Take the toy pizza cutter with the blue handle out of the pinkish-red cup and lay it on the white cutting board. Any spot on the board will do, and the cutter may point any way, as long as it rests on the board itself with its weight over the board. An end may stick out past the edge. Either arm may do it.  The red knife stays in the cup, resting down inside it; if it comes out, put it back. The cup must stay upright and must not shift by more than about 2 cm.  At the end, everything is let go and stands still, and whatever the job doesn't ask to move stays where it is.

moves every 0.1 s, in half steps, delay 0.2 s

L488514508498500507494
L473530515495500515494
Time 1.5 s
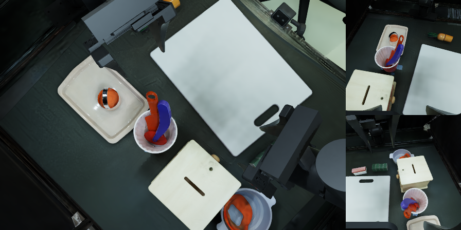C582 R490617292544564437418500442073 L535629256439567542556499583073

L441568530487498537489
L420608542479498552500
L406622547473496566489
L390604547472494577500
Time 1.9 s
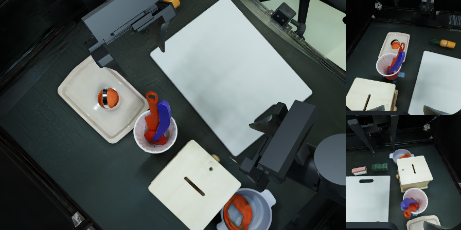C582 R490617292544564437418500442073 L530633259432560542556505583060

L386572543477494578500
L394548536483494573500
L415518524492494558500
L439504516496496541500
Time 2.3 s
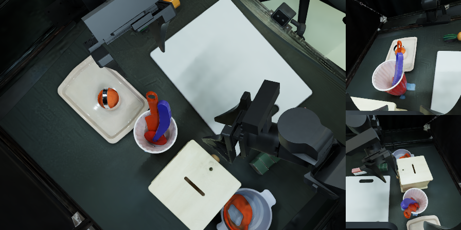C582 R490617292544564437418500442073 L516654267416542535550536579052

L468500506498496525500
L487510498496498514500
L498526491493498504500
L504540489489498496500
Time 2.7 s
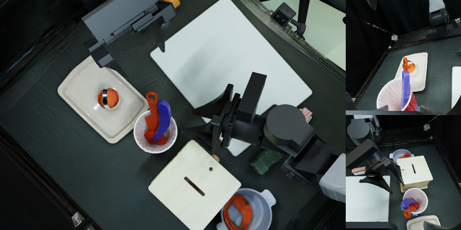C582 R490617292544564437418500442073 L508651270410525534542542580052

L508550488486498493500
L508552488488498492500
L508550488488498492500
L506536492491500492500
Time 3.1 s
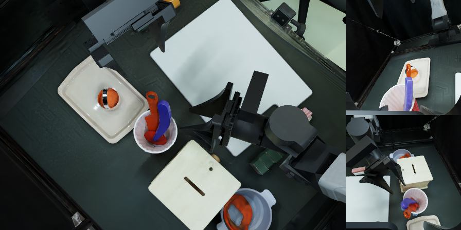C582 R490617292544564437418500442073 L507650270409522534541543580052

L505514496
hold
hold
hold
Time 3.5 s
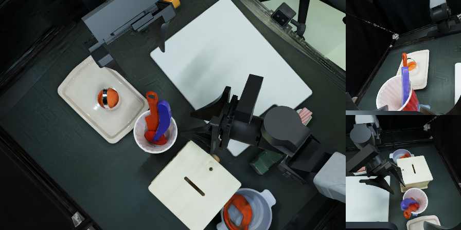C582 R490617292544564437418500442073 L508655269409526533542545579052

L491496508502504506500
L479490516508508512500
L455486528514512522500
L439484540519518528500
L433482542518516527500
L434470544517514522500
L446448544517512522500
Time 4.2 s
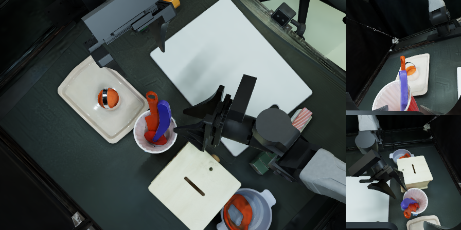C582 R490617292544564437418500442073 L503658271409521536542546578052

L453434543518510521500
L467440532516508518500
L474456522510506512500
L479468518508506509493
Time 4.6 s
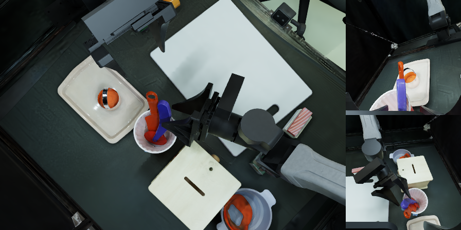C582 R490617292544564437418500442073 L497658275409515539542546579052

L480472517508506509493
L480472517508506509489
L480470517508506509500
L483470514507504508487
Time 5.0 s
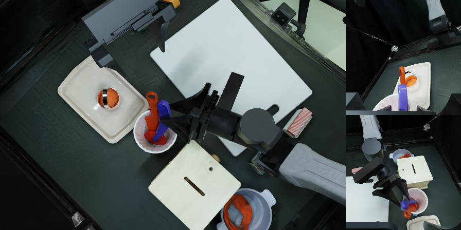C582 R490617292544564437418500442073 L496657276409514540542545579043

L491476511505504506495
L495490507503502503486
hold
L500506500499500498473
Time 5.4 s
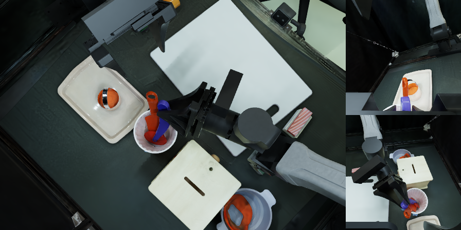C582 R490617292544564437418500442073 L494653278410509542542544579026

L499504498499498498482
L500504497499498498489
L500504500499498498490
L500504500500498497490
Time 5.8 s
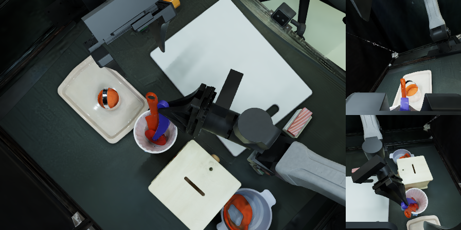C582 R490617292544564437418500442073 L494653278410508543542545579011

L500504500
L500504497
L502504499
L502504499
L502504499
L500504497
L502504499
L502504499
L502504499
L500504497
L502504499
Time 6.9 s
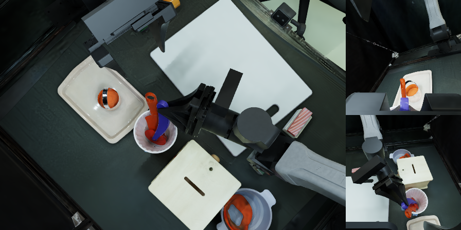C582 R490617292544564437418500442073 L493653278410509543542545579011

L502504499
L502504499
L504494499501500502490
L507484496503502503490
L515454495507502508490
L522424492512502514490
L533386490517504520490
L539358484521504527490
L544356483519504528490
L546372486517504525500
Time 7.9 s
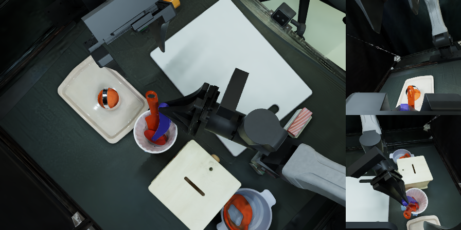C582 R490617292544564437418500442073 L494644277410503543540542582005

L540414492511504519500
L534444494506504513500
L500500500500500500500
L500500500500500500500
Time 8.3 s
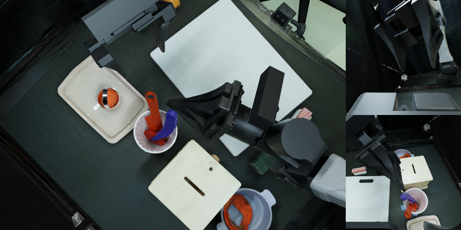C582 R490617292544564437418500442073 L499624276411487543536538585000

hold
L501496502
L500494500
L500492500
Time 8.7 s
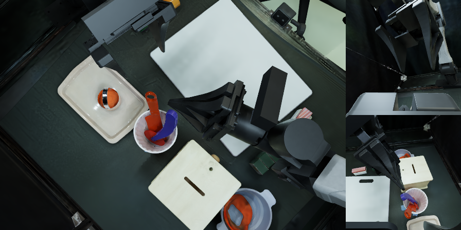C582 R490617292544564437418500442073 L499624276411488543536537585000

L500492500
L500492500
L500492500
L500492500
L500492500
L509504492498500501518
L517518483497502500518
L538552464493504492533
L558584445488508486516
L571598436486512481528
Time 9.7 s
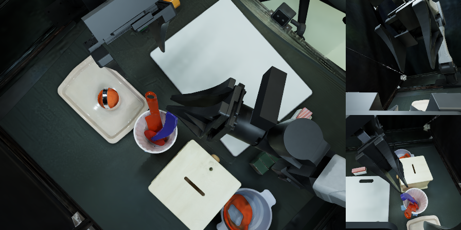C582 R490617292544564437418500442073 L500625275411489543537537585023

L568594435486516478516
L551586455486518478509
L540592473486520475500
L523580493489518478500
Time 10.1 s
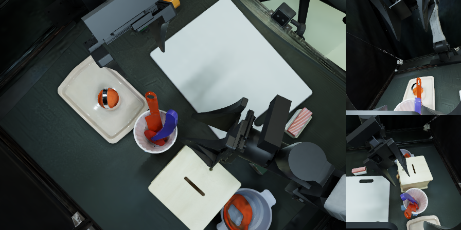C582 R490617292544564437418500442073 L508641264411503546543540581055

L515568503491516481500
L512552508494512487500
L514546507495510488500
L514536504496508490500
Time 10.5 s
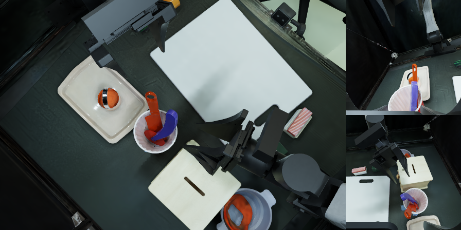C582 R490617292544564437418500442073 L509646263414509550549540577054

L514528501498506491500
L513528499498506491500
L513528499498506491500
L513528499498504491500
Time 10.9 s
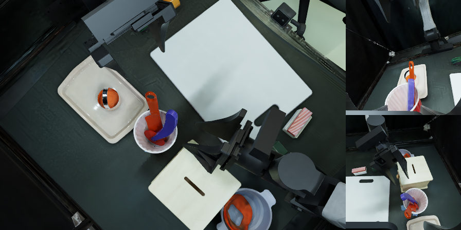C582 R490617292544564437418500442073 L509648263415510551550540576054

L510526496496502493500
L509520498
L504510499
hold
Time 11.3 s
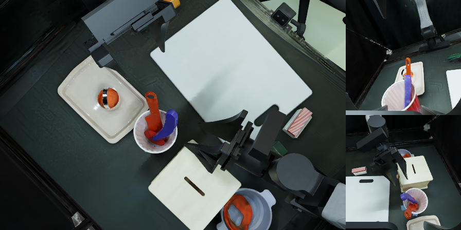C582 R490617292544564437418500442073 L510651263416513553553540575054

hold
hold
L487500509507502508500
L476500518510504515500
L457496532519506525500
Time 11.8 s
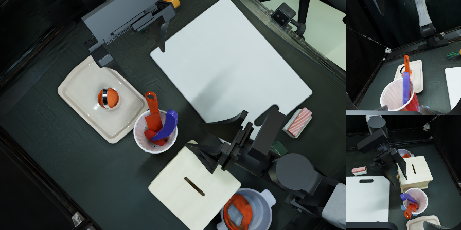C582 R490617292544564437418500442073 L511652263416514553554540575054

L442476543527508537500
L436450545527508540500
L433420548526506539500
L440402541523504536500
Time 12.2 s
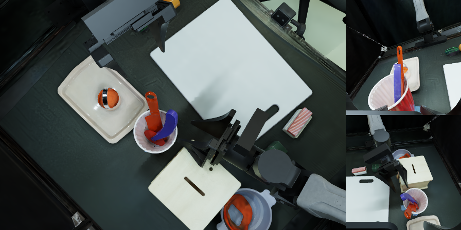C582 R490617292544564437418500442073 L506664267418512556555539574054

L449412542519504528500
L472432532514506522500
L483448523512504516500
L487454519510502515492
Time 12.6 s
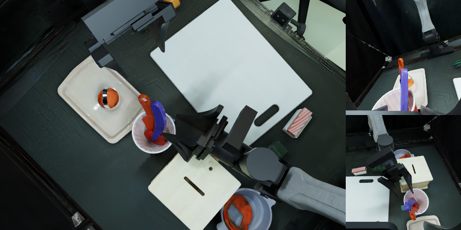C582 R490617292544564437418500442073 L498657270417501556552539576054

L486452517509502516492
L486452517509502516491
L484450519509502516495
L488454516507502515487
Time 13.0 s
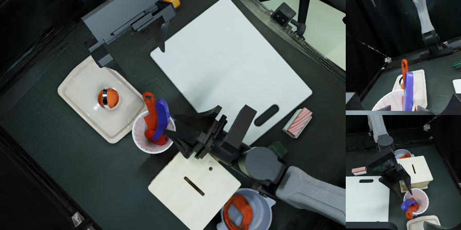C582 R490617292544564437418500442073 L498657270417500556552539576043

L494468511506502510495
L498486507501502504486
L500500503500500500495
L498504501499500498473
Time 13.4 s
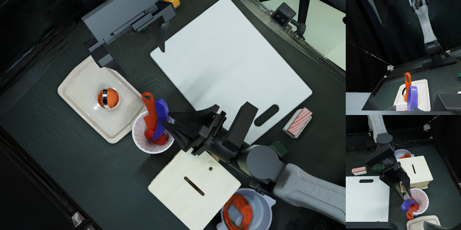C582 R490617292544564437418500442073 L496651272418493557550539577026

L498504501499500498482
L499504498499500498491
L499504498
L499504498
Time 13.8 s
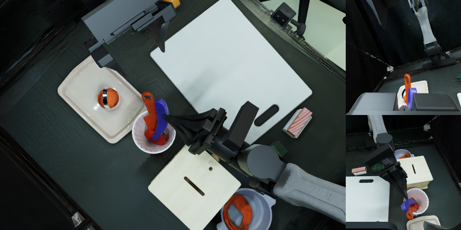C582 R490617292544564437418500442073 L496651273418492557550539577000

L499504498
L499504498
L499504498
L500506497
L500506497
L500506497
L500506497
L500506497
L500506497
L500506497
L500506500
L500506500
L500504500
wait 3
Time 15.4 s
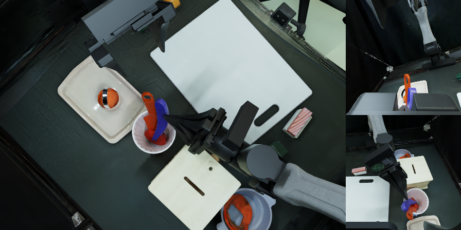C582 R490617292544564437418500442073 L496651273418493557551539577000

hold
L510498496
L519498494
L528494492497494500514
L536492490496488498509
L536490495492480499523
L529484496490470501511
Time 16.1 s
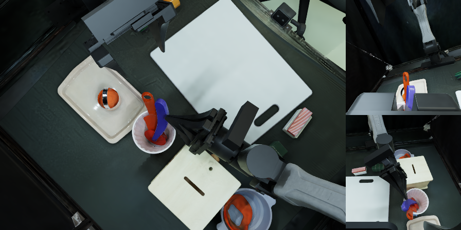C582 R490617292544564437418500442073 L498653273418495557551539577007

L518488493487464501525
L508494488485460497514
L493486485484458500514
L483476486487458503500
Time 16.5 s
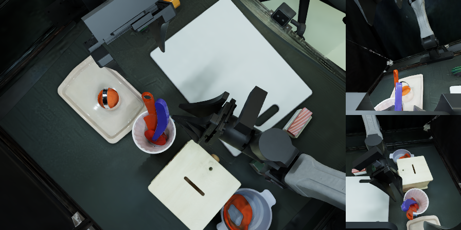C582 R490617292544564437418500442073 L503655277414500551546542578036

L473476487490462504500
L470492486489468499500
L467508486489476496500
L471512488490484498500
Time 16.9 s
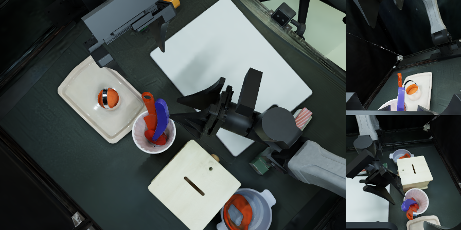C582 R490617292544564437418500442073 L500651278407501537534546582044

L480508489493488498500
L481500490494490500500
L479494494497492503500
L476492494497492503500
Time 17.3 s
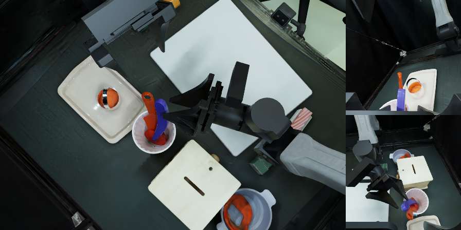C582 R490617292544564437418500442073 L497654278406505532531548582044

L477496491497494503500
L477496491497494503500
L481494493
L483494496
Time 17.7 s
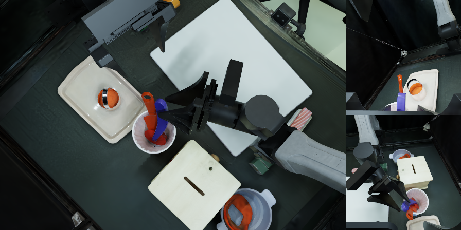C582 R490617292544564437418500442073 L494654278405505531529548582044

L489494496
L493494495
L495494494
L495494494
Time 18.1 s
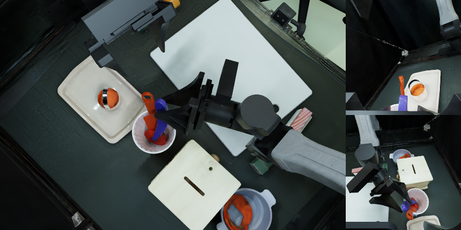C582 R490617292544564437418500442073 L493654278405504530529548583044

L495494494
L495494494
L496494495
L497498497
hold
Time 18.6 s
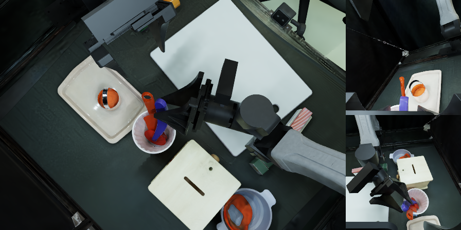C582 R490617292544564437418500442073 L492653278405504530528549582044

hold
hold
L499500498502498499490
L499498498502498499490
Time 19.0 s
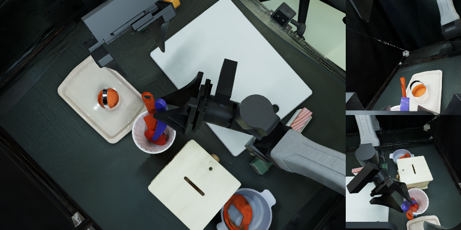C582 R490617292544564437418500442073 L492653278405504530528550582044

L500500500502500499485
L502500499502500499495
L502502499502500499487
hold
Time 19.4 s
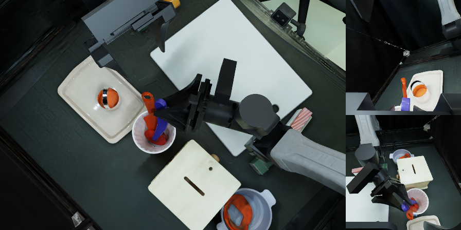C582 R490617292544564437418500442073 L492653278404504529527550582025

L502500499500500500489
hold
L502500499500500500485
L500500500500500500488
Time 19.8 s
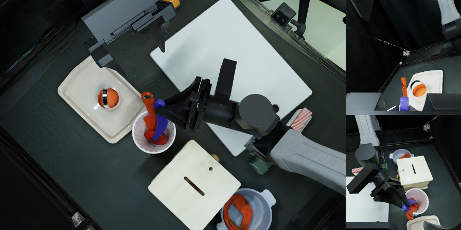C582 R490617292544564437418500442073 L492653278404504529527550582012

L500500500500500500489
L499500498500500500489
L500500497500500500489
L500500500
L500500500
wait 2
L502494499
L503490497501500502490
L506476498504500505490
L510464496505502506490
L515444495508502509490
L522422494512502514490
L526406493514502517490
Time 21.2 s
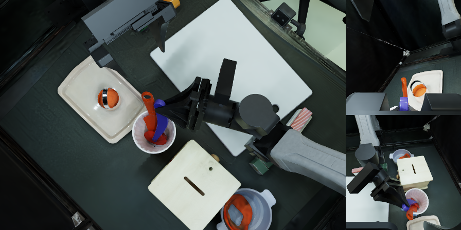C582 R490617292544564437418500442073 L492653278404504529527549583011

L530402492514504517490
L531408489514504517490
L532414491513504515490
L533418495513504515490
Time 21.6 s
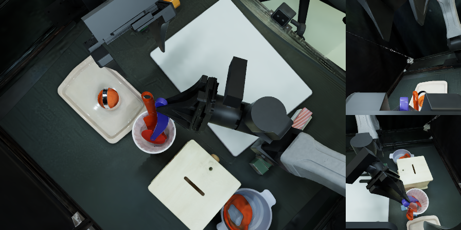C582 R490617292544564437418500442073 L493641277404496529524546585011

L534418497513504515490
L536422498512506514490
L536426498512506514490
L531444499509504511490
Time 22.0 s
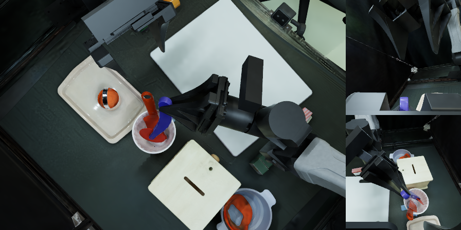C582 R490617292544564437418500442073 L495630275405488529522542588011

L527460501507504508490
L522476504504504505490
L520482501
L520482501
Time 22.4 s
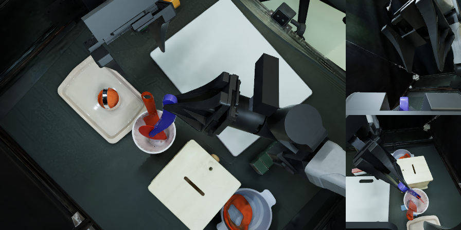C582 R490617292544564437418500442073 L497623275406483529521540589011

L520482501
L520482501
L520482501
L517484501
L510490502
hold
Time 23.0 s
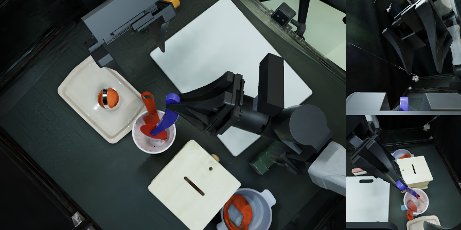C582 R490617292544564437418500442073 L499622275406482530521539590011

L500506500
L500504500
hold
hold
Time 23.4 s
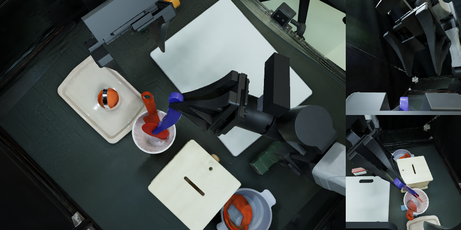C582 R490617292544564437418500442073 L500621275407481531522539590011

hold
L508500509491506502490
L519500518484512503490
L543504540464526507490
L565504560447538512490
L585510577434550515490
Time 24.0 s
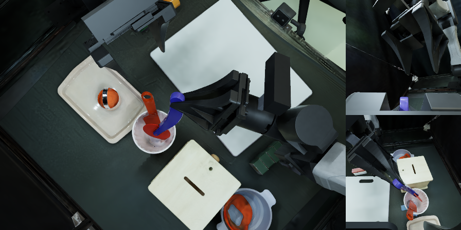C582 R490617292544564437418500442073 L501622276407482532523542588011

L592520585424556516490
L592538585418558515490
L592556582414558517490
L591572575412558515490
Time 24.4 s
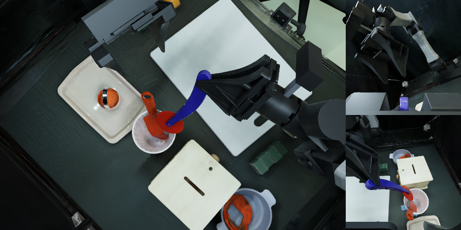C582 R490617292544564437418500442073 L513621287418488556536566566011

L593584570410560515490
L589592560410560515490
L588592553411560513490
L585590546415560515490
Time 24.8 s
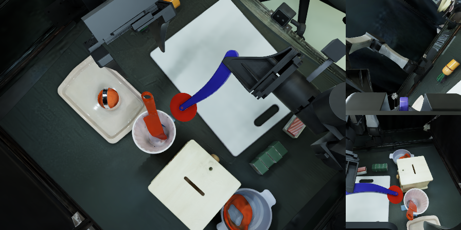C582 R490617292544564437418500442073 L527629298436509576542587525010

L582580543417562517490
L575578541421562518490
L572588541419562517490
L568626539420558514490
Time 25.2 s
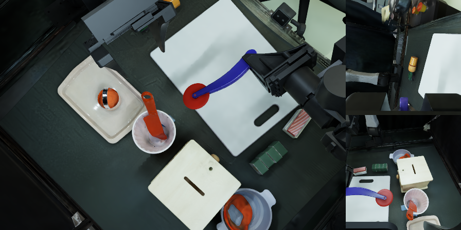C582 R490617292544564437418500442073 L540643305457540581537590476010

L565660536420556511490
L552666526437544507490
L537650521454534505490
L517610520477522504490
